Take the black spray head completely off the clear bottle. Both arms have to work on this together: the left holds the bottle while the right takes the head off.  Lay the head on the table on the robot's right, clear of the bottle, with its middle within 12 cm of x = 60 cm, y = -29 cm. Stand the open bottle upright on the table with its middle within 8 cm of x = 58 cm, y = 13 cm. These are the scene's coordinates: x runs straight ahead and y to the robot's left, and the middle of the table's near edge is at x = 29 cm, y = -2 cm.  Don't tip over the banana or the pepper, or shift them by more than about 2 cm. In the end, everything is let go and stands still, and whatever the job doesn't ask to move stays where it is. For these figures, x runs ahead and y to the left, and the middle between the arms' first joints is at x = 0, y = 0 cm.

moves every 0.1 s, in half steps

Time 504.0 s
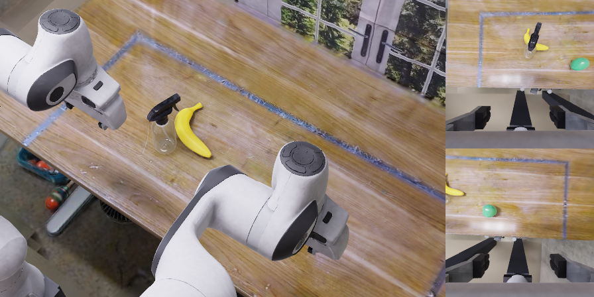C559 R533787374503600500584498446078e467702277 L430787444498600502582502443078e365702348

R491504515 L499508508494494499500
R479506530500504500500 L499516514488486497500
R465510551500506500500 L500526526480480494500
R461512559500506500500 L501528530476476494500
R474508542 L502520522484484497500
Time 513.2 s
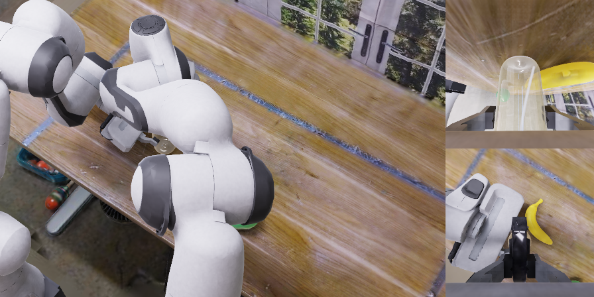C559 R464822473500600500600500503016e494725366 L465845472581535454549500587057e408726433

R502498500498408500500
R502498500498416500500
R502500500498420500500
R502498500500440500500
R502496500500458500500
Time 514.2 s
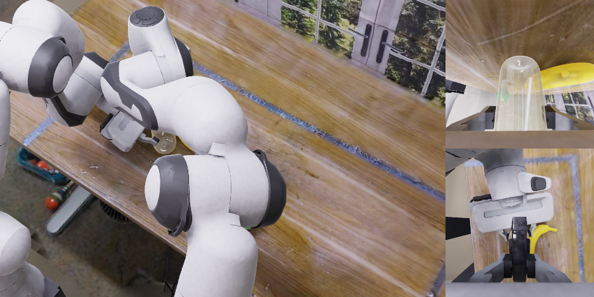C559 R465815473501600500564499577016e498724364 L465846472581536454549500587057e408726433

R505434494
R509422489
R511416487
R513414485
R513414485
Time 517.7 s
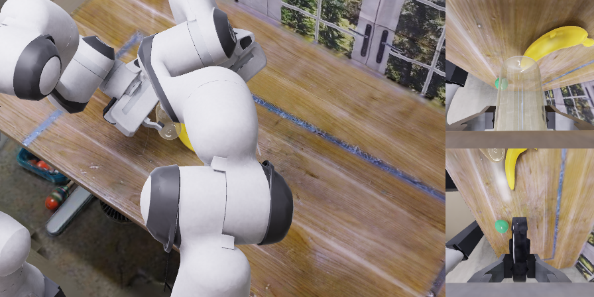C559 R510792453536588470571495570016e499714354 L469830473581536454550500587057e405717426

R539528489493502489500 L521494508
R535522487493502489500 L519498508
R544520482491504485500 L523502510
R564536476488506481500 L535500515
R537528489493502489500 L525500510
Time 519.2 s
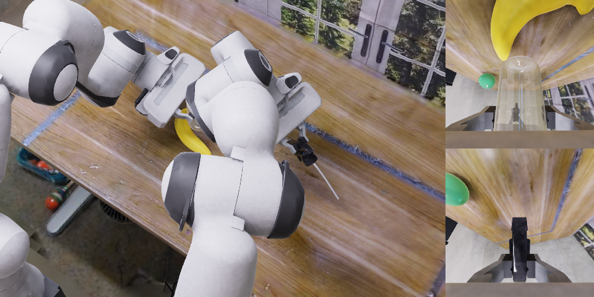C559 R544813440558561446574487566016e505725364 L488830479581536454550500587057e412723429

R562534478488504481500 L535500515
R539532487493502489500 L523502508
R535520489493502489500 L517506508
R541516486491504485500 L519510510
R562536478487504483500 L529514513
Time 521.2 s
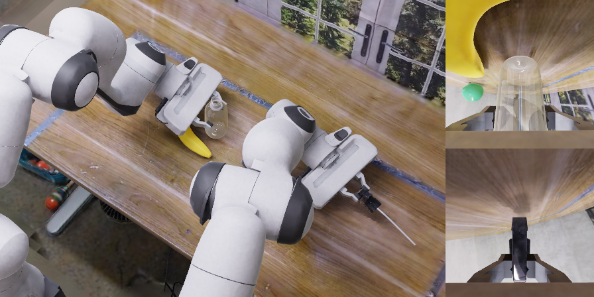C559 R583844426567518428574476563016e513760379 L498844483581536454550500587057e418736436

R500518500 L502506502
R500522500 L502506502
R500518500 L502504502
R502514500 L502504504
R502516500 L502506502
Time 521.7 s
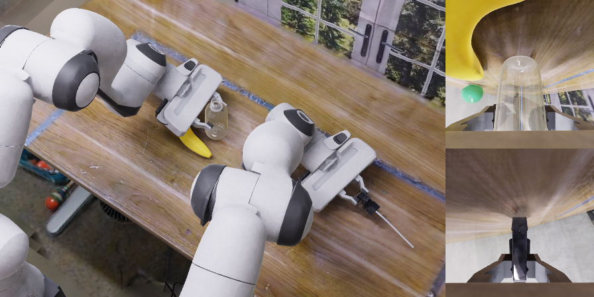C559 R583848426567517428574476563016e513763379 L498845483581536454550500587057e419737436

R500516500 L502504502
R500510500
hold
hold
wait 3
R500500498498500500514 L500500500500500500522
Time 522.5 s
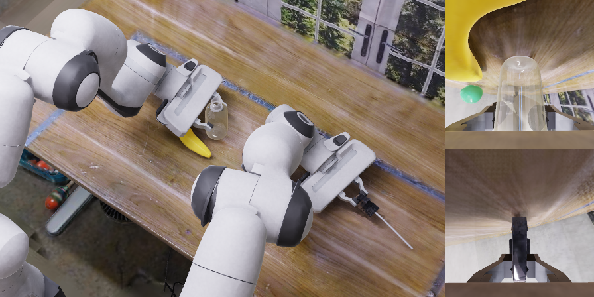C559 R583850426567518428574476563016e513764379 L499846483581536454549500587060e419737436

R500500498498500500513 L500500500500500500522
R500500500500500500510 L500500500500500500516
hold
hold
hold
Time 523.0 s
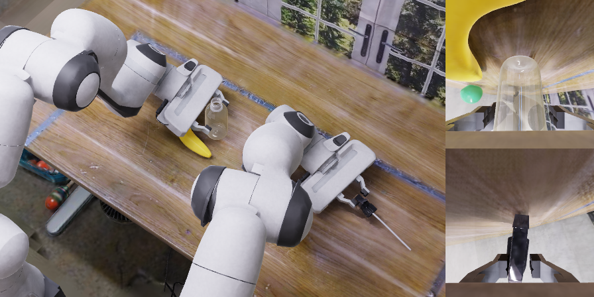C559 R583850426567518428574476563025e513764380 L499846483581536454549500587077e418737437

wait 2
R493498507 L490496505
R484496517 L481492512
R473494528 L464484519
R469494531 L456480522
R469492533 L452472522
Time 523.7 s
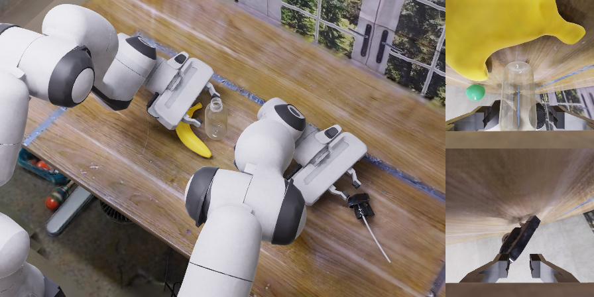C559 R578848431567518428574476563025e510766381 L492843488582535454549500587077e415736437

R471488534 L452468522
R475474530498500500540 L456454520
R478462524498500500540 L460444517
R486446517500500500526 L471434509
R491434511 L480432504
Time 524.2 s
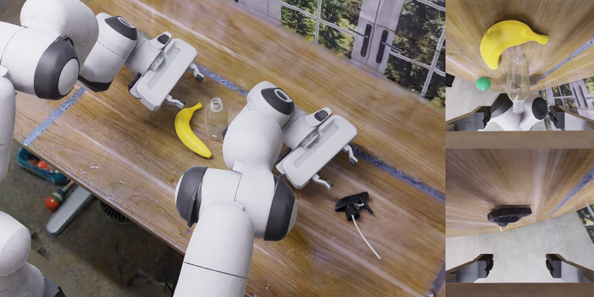C559 R572841438568517428573476563068e506767382 L483831493582535454549499587077e410729435

R496458502 L490460499
R498490498 L494488497
R500512496 L498508496
R502508500
R502496502
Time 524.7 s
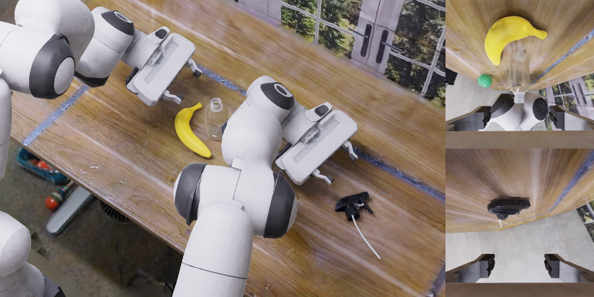C559 R572836438567517428574476563064e506763381 L482826493581535454549500587077e409727434

hold
hold
hold
hold
hold
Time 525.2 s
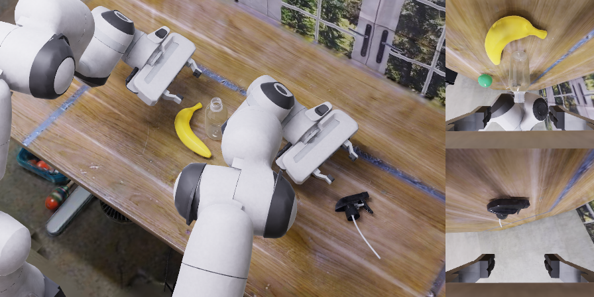C559 R572835438567517428574476563064e506763381 L482826493581536454549500587077e409726434

hold
hold
hold
hold
hold
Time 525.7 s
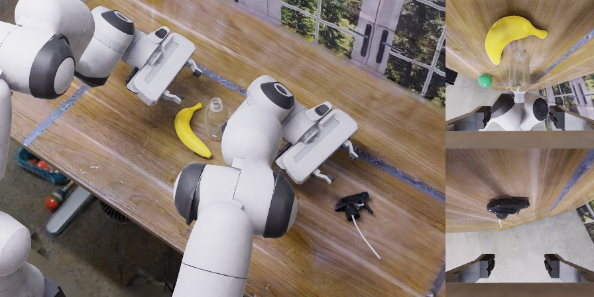C559 R572835438567517428574476563064e506763381 L482826493581536454549500587077e409726433

hold
hold
hold
hold
hold
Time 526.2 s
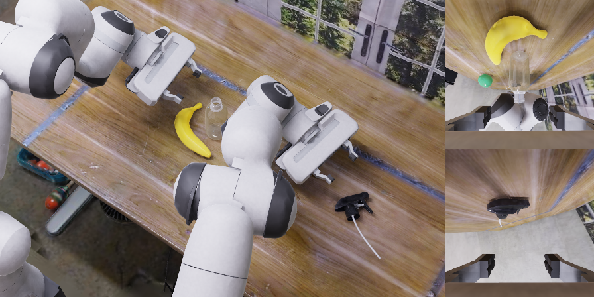C559 R572835438567517428574476563064e506763381 L482826493581536454549500587077e409726433

done
